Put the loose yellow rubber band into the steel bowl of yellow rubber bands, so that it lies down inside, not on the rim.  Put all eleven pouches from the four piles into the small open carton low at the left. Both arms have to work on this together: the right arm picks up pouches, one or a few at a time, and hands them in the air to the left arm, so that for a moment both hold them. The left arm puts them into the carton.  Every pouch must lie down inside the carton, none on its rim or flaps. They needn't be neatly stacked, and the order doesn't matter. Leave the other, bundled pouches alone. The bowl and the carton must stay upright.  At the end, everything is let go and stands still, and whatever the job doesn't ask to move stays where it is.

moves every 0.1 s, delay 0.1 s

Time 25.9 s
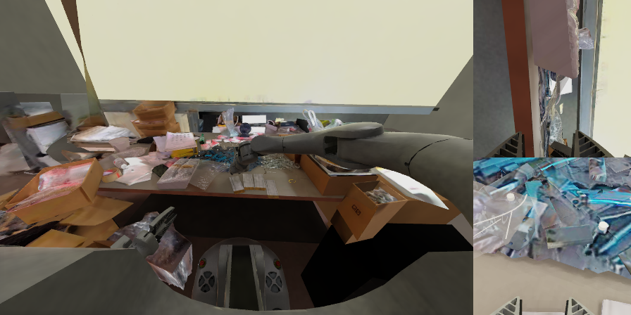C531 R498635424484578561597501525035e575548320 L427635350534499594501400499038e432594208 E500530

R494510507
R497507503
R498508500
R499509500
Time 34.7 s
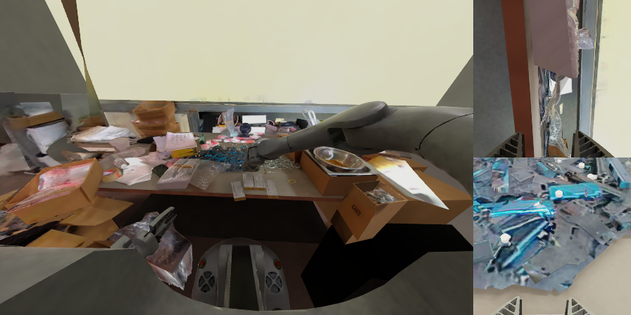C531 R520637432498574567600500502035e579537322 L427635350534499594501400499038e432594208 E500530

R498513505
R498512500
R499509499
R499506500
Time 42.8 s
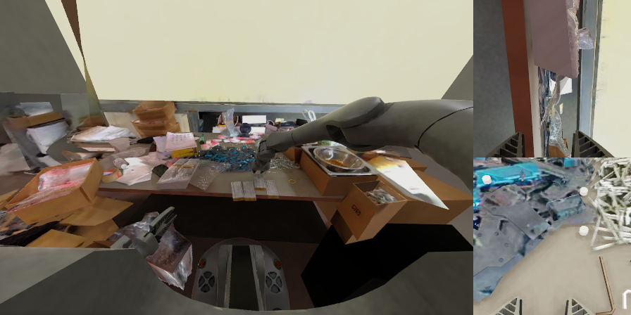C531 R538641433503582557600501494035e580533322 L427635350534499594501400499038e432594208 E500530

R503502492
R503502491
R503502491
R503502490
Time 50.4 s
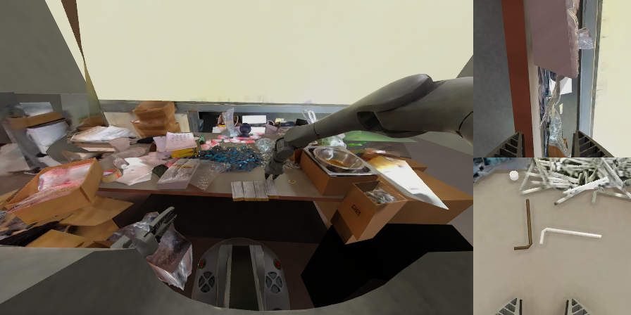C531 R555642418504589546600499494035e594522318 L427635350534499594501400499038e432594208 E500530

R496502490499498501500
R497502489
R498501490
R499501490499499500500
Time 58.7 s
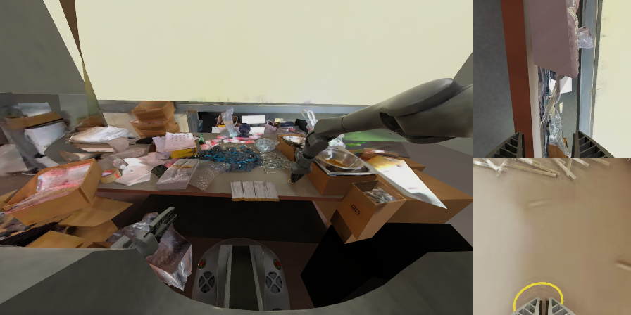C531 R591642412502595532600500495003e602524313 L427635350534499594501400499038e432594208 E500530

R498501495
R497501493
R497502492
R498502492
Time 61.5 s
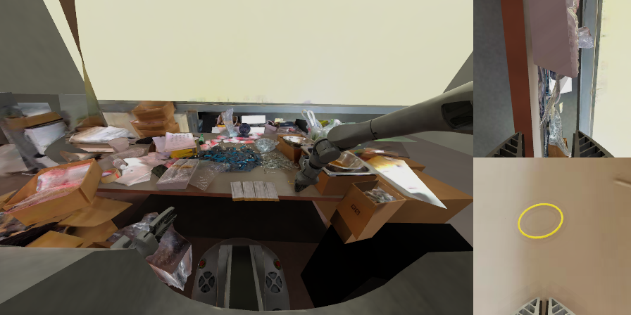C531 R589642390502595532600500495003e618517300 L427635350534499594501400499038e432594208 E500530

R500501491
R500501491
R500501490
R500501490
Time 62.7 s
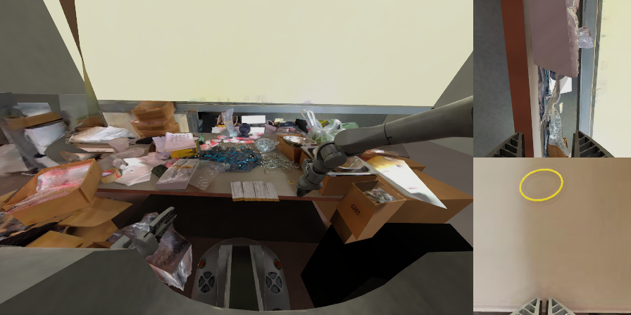C531 R588643382502595531600500495003e622517293 L427635350534499594501400499038e432594208 E500530

hold
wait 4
R500497501
R500493503
R500489502
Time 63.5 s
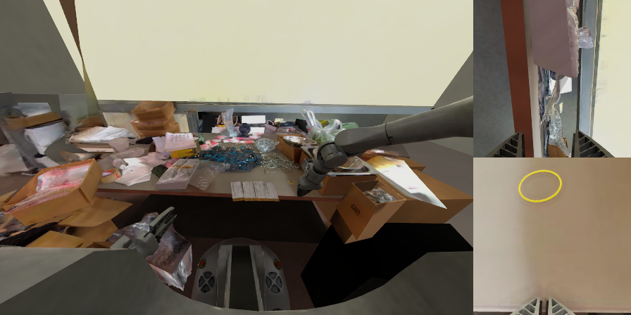C531 R589642382502595532600500495003e622517293 L427635350534499594501400499038e432594208 E500530

R500486502
R499486508
R498488514
R496492527499500501500
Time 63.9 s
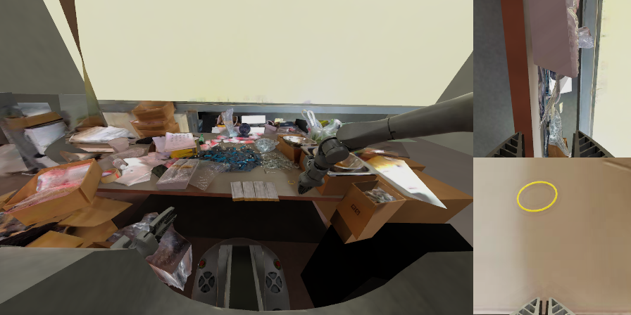C531 R590636387502595532600499494003e620515296 L427635350534499594501400499038e432594208 E500530

R496497534
R497502525
R496504524
R494503528
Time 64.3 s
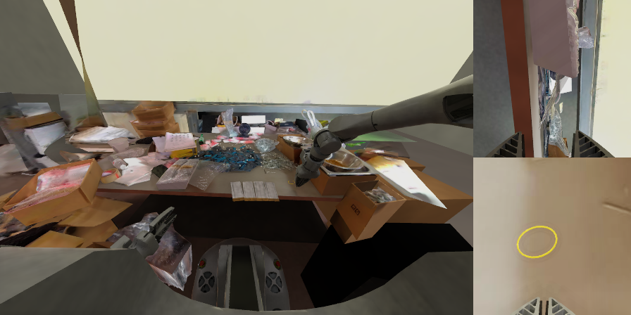C531 R590635397502595531600499494003e614516303 L427635350534499594501400499038e432594208 E500530

R494503528498500500500
R495503514
R494507510
R494509511
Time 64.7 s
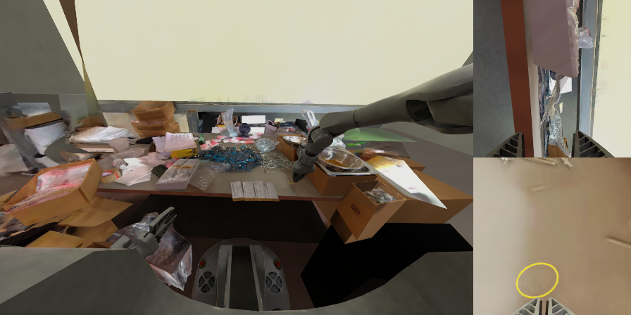C531 R590636406503595530600499494003e607519310 L427635350534499594501400499038e432594208 E500530

R495509512
R495508509
R495506505
R495507502
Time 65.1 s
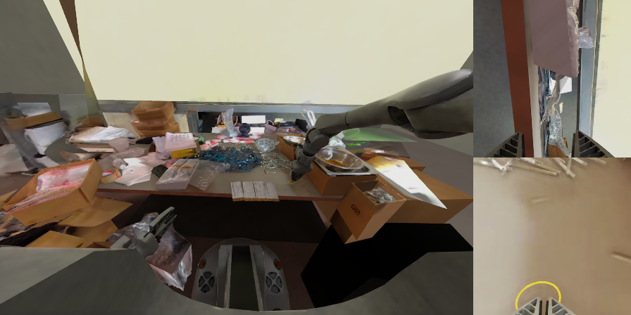C531 R590639410503595530600499494003e603522313 L427635350534499594501400499038e432594208 E500530

R495507501
R495508501
R495506502
R496505501
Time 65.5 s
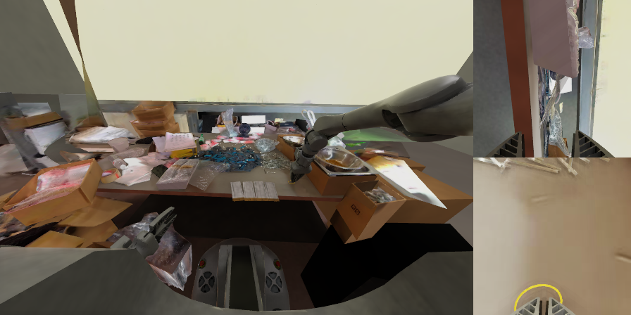C531 R590641410503595530600499494003e602523314 L427635350534499594501400499038e432594208 E500530

R495506500
R495505500
R495503501
R495502501
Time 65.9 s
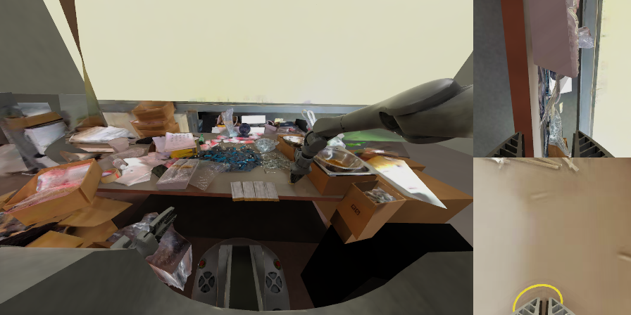C531 R590642410503596529600499494003e602524314 L427635350534499594501400499038e432594208 E500530

R496502501
R496502501
R496502501
R496502501
R496502500
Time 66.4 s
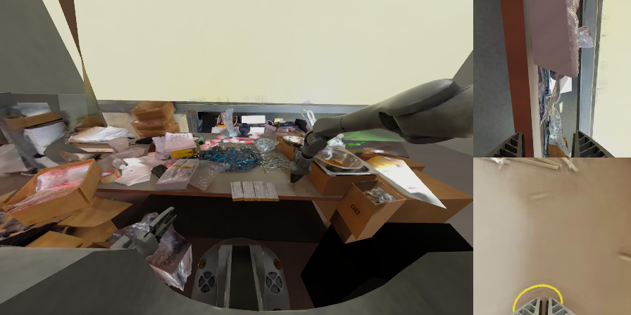C531 R590642410503595530600499494003e602524314 L427635350534499594501400499038e432594208 E500530

R496502500
R496502500
R496502500
R496502500
R496502500
R496502500
R496502500
R496502500
R496502500
R496502499
R496502497
R496502495
R496501493
R495501491
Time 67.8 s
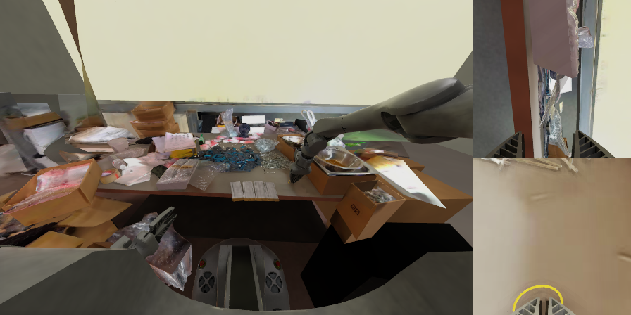C531 R589642410503595530600499494003e603524313 L427635350534499594501400499038e432594208 E500530

R496502491
R498502491
R498502490
R498501489
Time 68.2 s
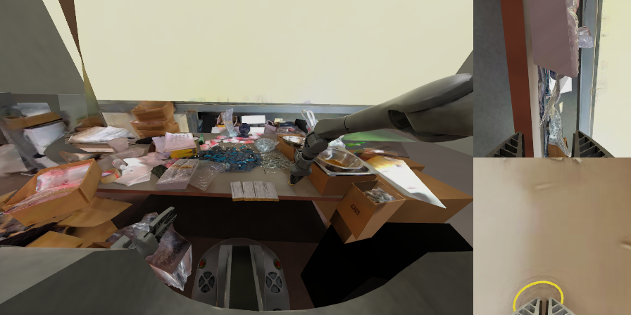C531 R589642406503595530600499495003e606522311 L427635350534499594501400499038e432594208 E500530

R498501489
R498502489
R498502489
R498502489
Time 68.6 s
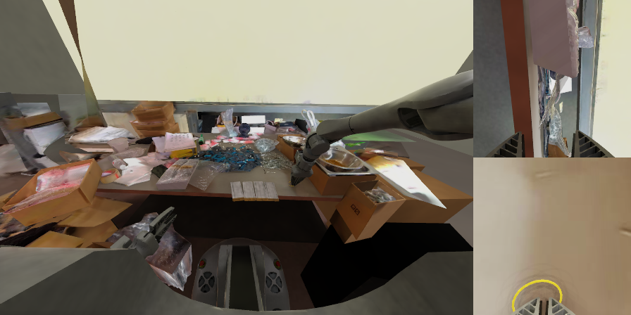C531 R588642403503595530600499495003e608521309 L427635350534499594501400499038e432594208 E500530

R498501490
R498501490
R499501490
R499501490
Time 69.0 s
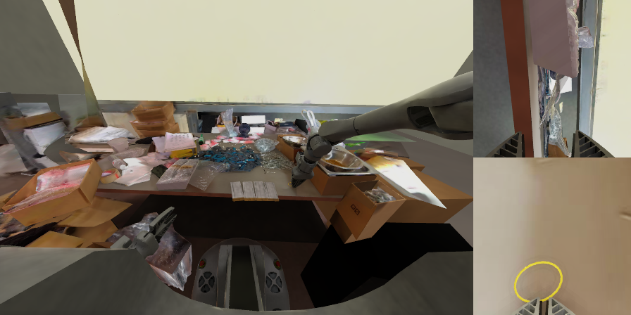C531 R588642400502595530600499495003e611520307 L427635350534499594501400499038e432594208 E500530

R499501491
R499501491
R499501490
R499501490
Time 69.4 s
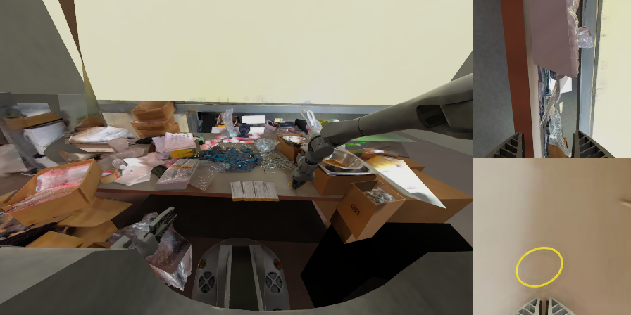C531 R588642396502595530600499494003e613519305 L427635350534499594501400499038e432594208 E500530

R500501490
R500501491
R499501491
R499501490
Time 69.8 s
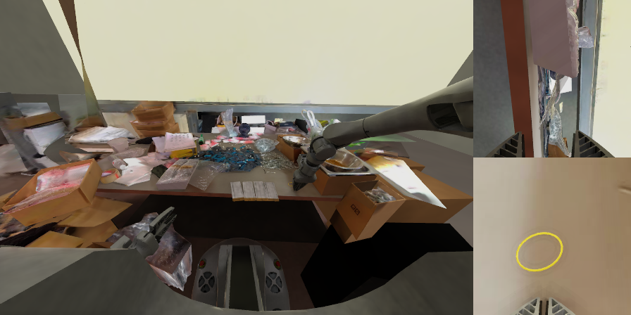C531 R588642393502595530600499494003e615518303 L427635350534499594501400499038e432594208 E500530

R499501490
R500501490
R500501490
R500501491
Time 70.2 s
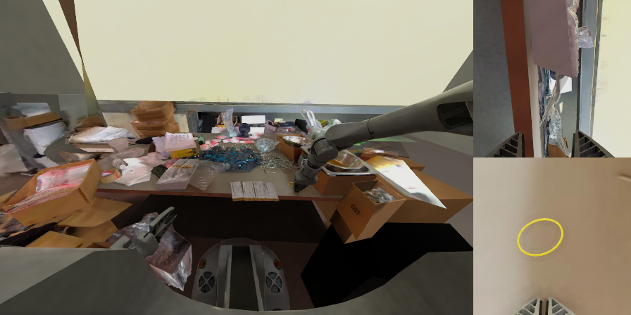C531 R587642390502595530600499494003e617517300 L427635350534499594501400499038e432594208 E500530

R499501491
R499501490
R499501490
R499501491
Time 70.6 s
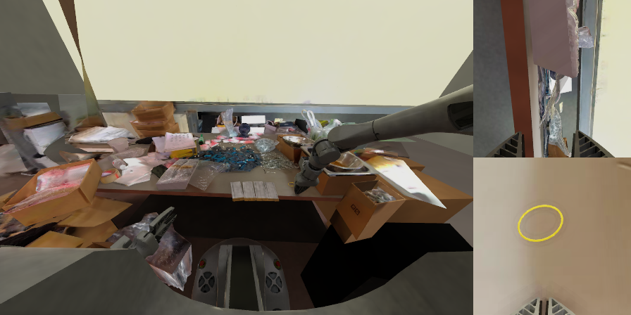C531 R587642386502595530600499494003e619517298 L427635350534499594501400499038e432594208 E500530

R500501491e506504493
R500501493e505504494
R498501493
R497501493
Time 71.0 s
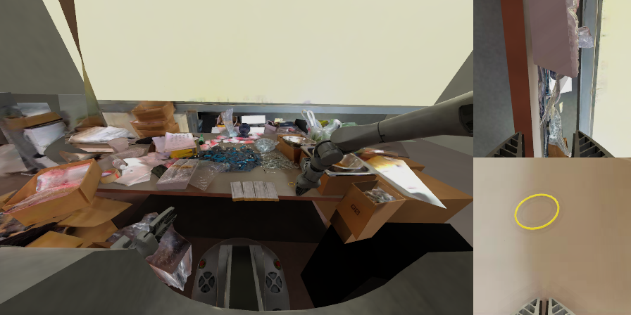C531 R588642384503595530600499494003e621518296 L427635350534499594501400499038e432594208 E500530

R497501493
R499500496
hold
hold
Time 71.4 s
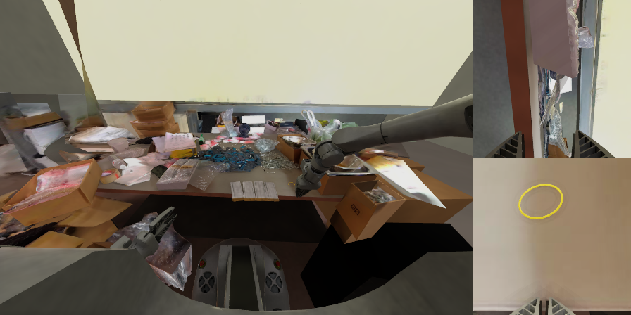C531 R587643382502596529600500494003e621518295 L427635350534499594501400499038e432594208 E500530

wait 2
R500497501
R500493503
R500488502
R499484502
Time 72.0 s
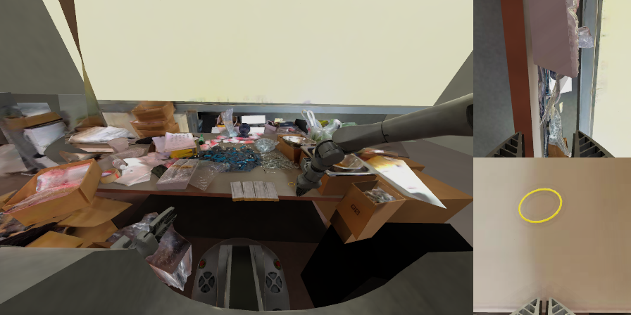C531 R588640383502595530600499495003e621517295 L427635350534499594501400499038e432594208 E500530

R498486511499500501500
R498490518
R496494529498499501500
R495500532496499501500
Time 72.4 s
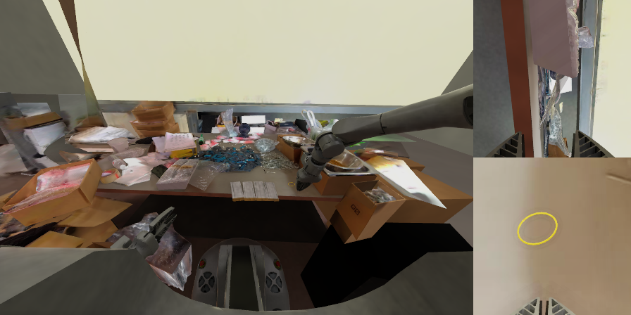C531 R588635390502596529600500494003e617516300 L427635350534499594501400499038e432594208 E500530

R496502530496500500500
R496507523
R495509519
R494509516
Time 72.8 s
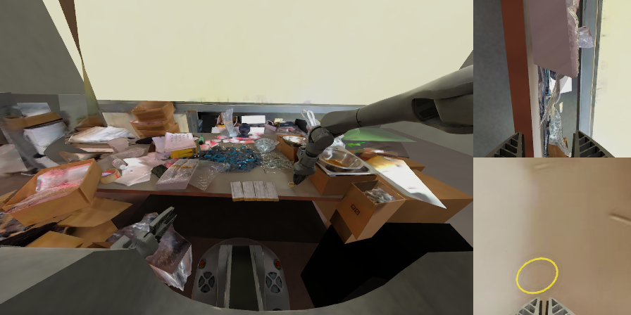C531 R589637402503597526600499494003e607519310 L427635350534499594501400499038e432594208 E500530

R495507513498499501500
R495505506
R495507503
R495508503
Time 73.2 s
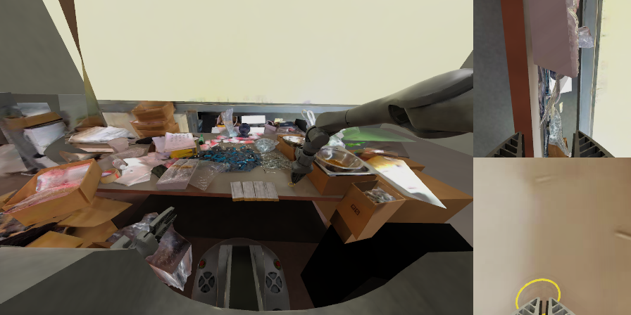C531 R588639405502597525600499494003e603522313 L427635350534499594501400499038e432594208 E500530

R496508503
R495507503
R495507501
R495508500
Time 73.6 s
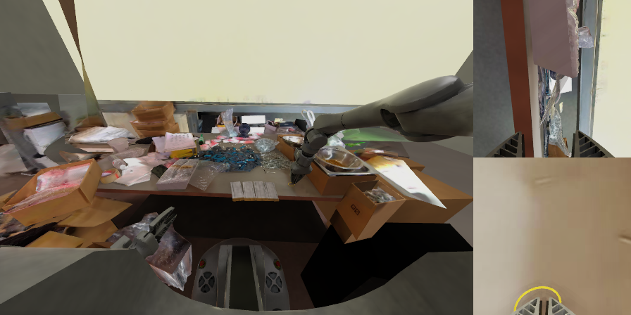C531 R588641406502597524600499495003e601524314 L427635350534499594501400499038e432594208 E500530

R495505500
R495503500
R495502501
R495503501
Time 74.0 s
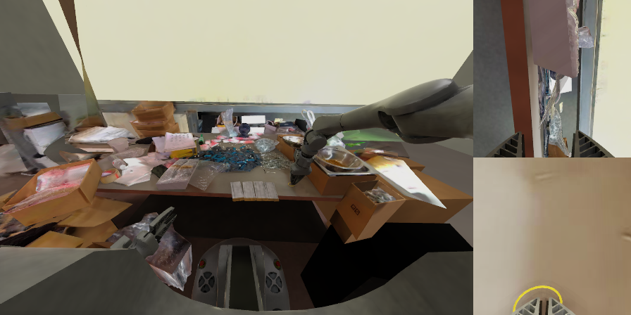C531 R588642406502597524600499495003e601525314 L427635350534499594501400499038e432594208 E500530

R495503500
R495502500
R495502500
R495502500
R495502500
R495502500
R495502500
R495502500
R495502500
R495502500
R495502500
R495502500
R495502500
R496502500
R495502499
R495502497
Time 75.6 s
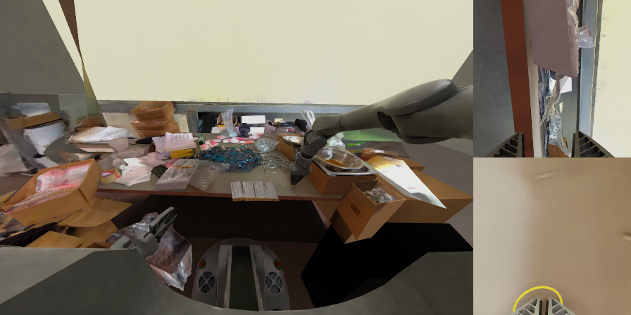C531 R588642406502597524600499495003e601525314 L427635350534499594501400499038e432594208 E500530

R495501495
R495501493
R495502491
R496502491
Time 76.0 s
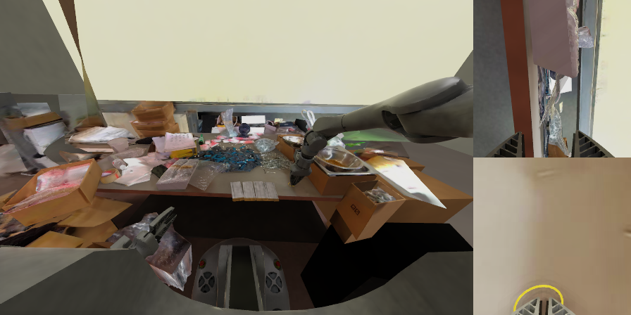C531 R588642405502597525600499495003e603524313 L427635350534499594501400499038e432594208 E500530

R497502490
R497502489
R497502488
R497502488
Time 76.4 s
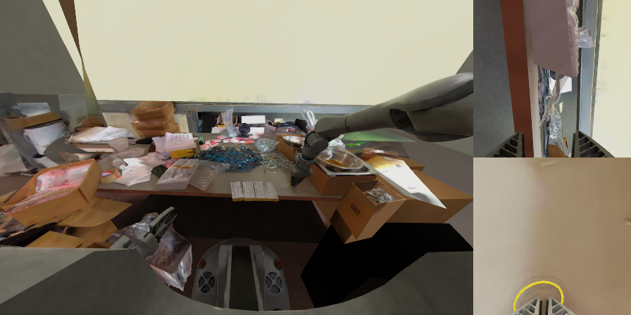C531 R587642401502597525600499495003e606522311 L427635350534499594501400499038e432594208 E500530

R498501488
R498502488
R498502488
R498502488
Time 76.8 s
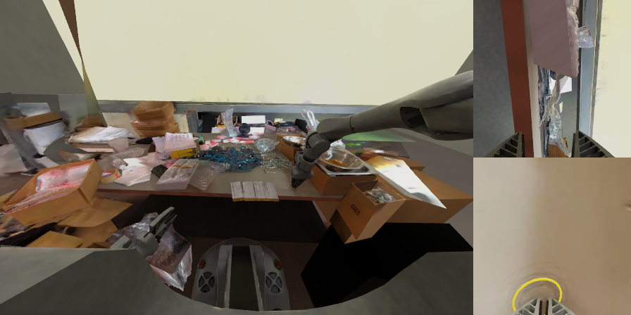C531 R587643397502597525600499495003e609521309 L427635350534499594501400499038e432594208 E500530

R498501490
R498501490
R498501490
R498501490
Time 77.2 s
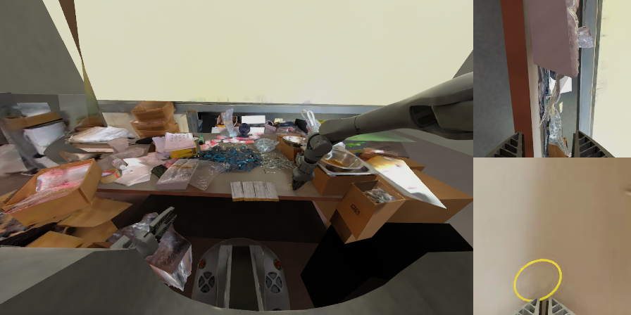C531 R587643394502597525600499495003e611520306 L427635350534499594501400499038e432594208 E500530

R498501489
R498501489
R498501490
R498501490
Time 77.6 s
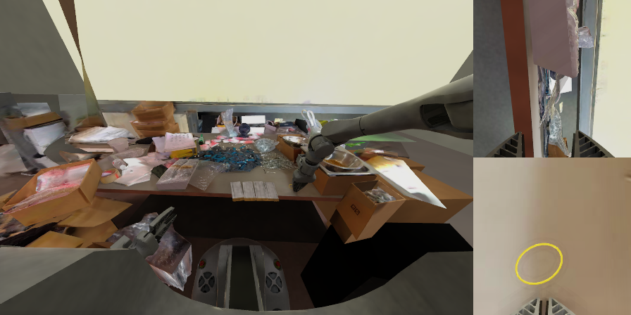C531 R587643391502597525600500495003e613519304 L427635350534499594501400499038e432594208 E500530

R499501490
R499501490
R499501490
R499501490
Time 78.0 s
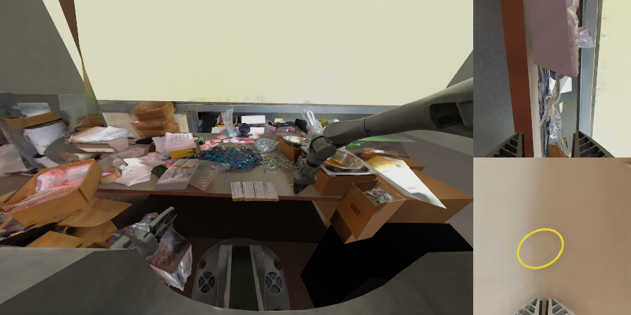C531 R586643387501597525600500495003e616518302 L427635350534499594501400499038e432594208 E500530

R499501490
R500501491
R500501493
R500501493
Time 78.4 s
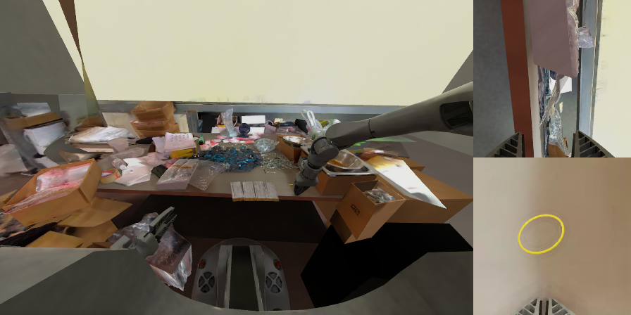C531 R586643384501597525600500495003e617518300 L427635350534499594501400499038e432594208 E500530

R499501493
R499501495
R500500497
R500500497
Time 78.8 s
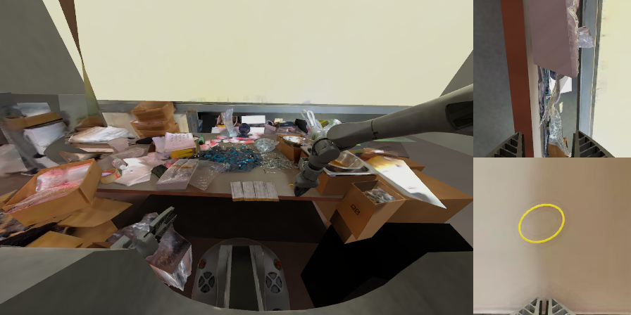C531 R586643382501597524600500495003e618518299 L427635350534499594501400499038e432594208 E500530

R500500498
hold
hold
hold
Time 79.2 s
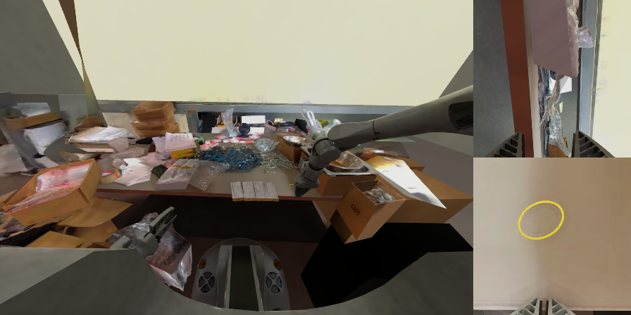C531 R586643382501597524600500495003e618517299 L427635350534499594501400499038e432594208 E500530

R500496501
R500493502
R500488505
R499484509
R498486523499500501500
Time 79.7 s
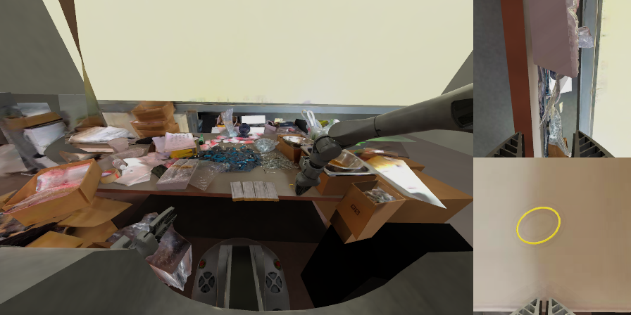C531 R587638385502597524600499495003e616516301 L427635350534499594501400499038e432594208 E500530

R495490533498500501500
R495497521
R495504516
R495507518498499501500
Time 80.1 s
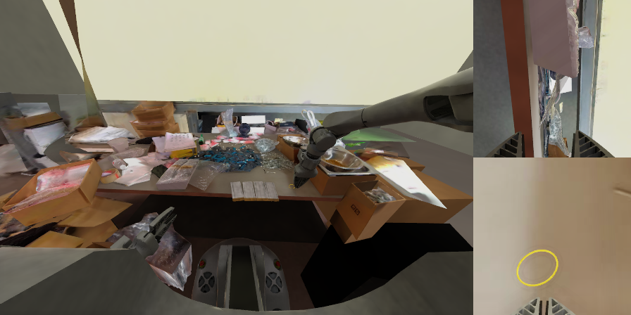C531 R587636395502597523600500494003e610517308 L427635350534499594501400499038e432594208 E500530

R495507518
R495506514
R495508509
R495509506
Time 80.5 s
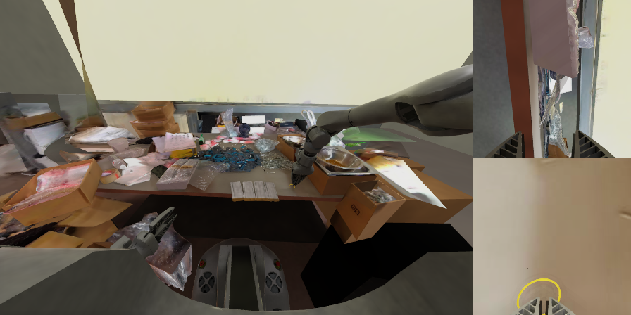C531 R587639401502598522600499495003e604521312 L427635350534499594501400499038e432594208 E500530

R496509504
R496507504
R495505501
R495505500
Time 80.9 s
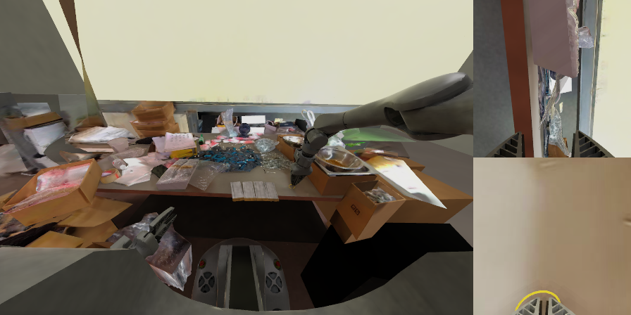C531 R587641402502598522600499495003e603523313 L427635350534499594501400499038e432594208 E500530

R495507500
R495506500
R495504500
R495502501
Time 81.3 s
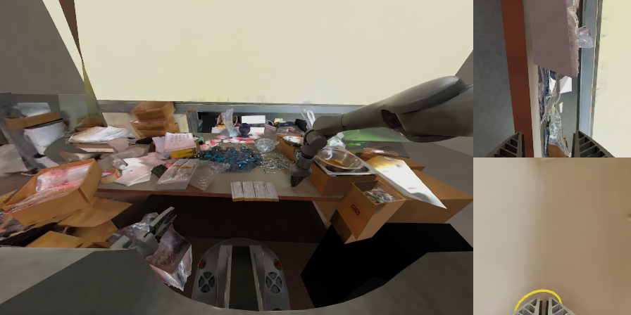C531 R587642402502598521600499495003e602524314 L427635350534499594501400499038e432594208 E500530

R495502501
R495502501
R495502501
R495501501
R496501501
R496502501
R495502501
R496501501
R496501501
R496502501
R496502501
R496501501
R496501501
R496502501
R496502501
R496501500
R496501499
R495502497
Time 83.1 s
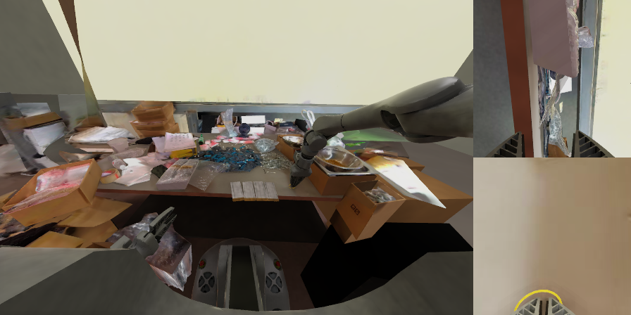C531 R587643402502598522600499495003e603524313 L427635350534499594501400499038e432594208 E500530

R495502494
R495501493
R495501491
R497502491
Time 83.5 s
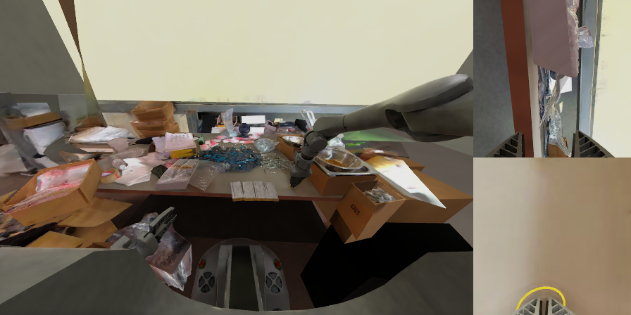C531 R586643400502597522600499495003e604523312 L427635350534499594501400499038e432594208 E500530

R498502492
R498502492
R498502492
R498501491
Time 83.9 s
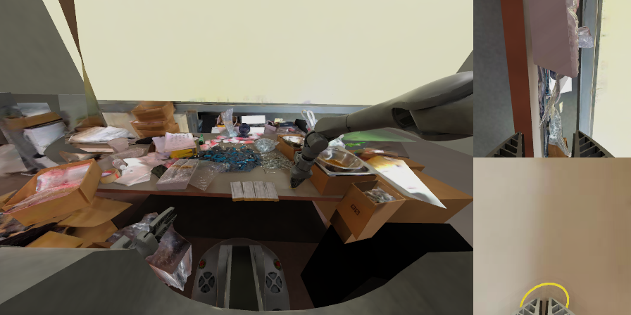C531 R586643398501597522600500495003e606522311 L427635350534499594501400499038e432594208 E500530

R498501491
R498502491
R498502492
R498502492
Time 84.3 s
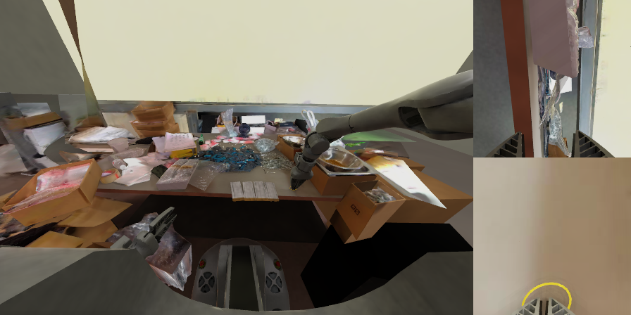C531 R586643396501597522600500495003e608521309 L427635350534499594501400499038e432594208 E500530

R498502491
R498502492
R498501493
R498502495
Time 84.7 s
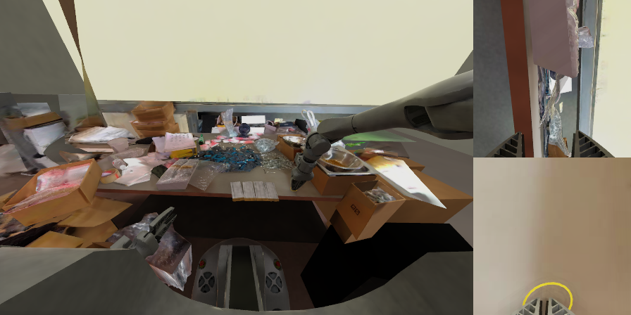C531 R586643394501597522600500495003e609520308 L427635350534499594501400499038e432594208 E500530

R499502497
R499502497
R499502497
R499502497
R499502498
R499501498
R499501498
R499501498
R499501498
R499501498
R499501498
R499501498
R499501497
R499501495
R499501494
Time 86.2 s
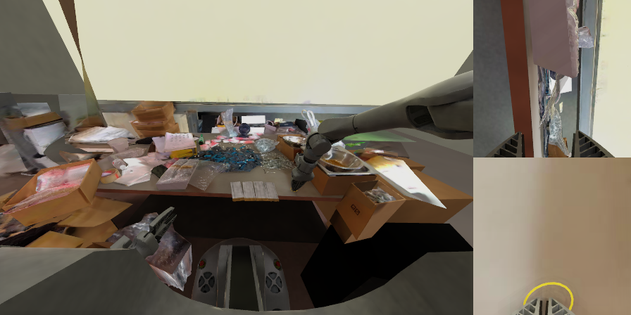C531 R586643393501598522600500495003e610520308 L427635350534499594501400499038e432594208 E500530

R499501493
R499501493
R500501493
R500501493
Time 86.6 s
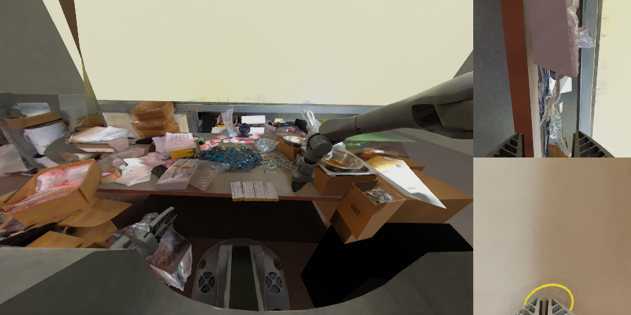C531 R585643391501598522600500495003e611519307 L426635350533499594501400499038e432594208 E500530

R500501492
R499501492
R500501493
R500501493
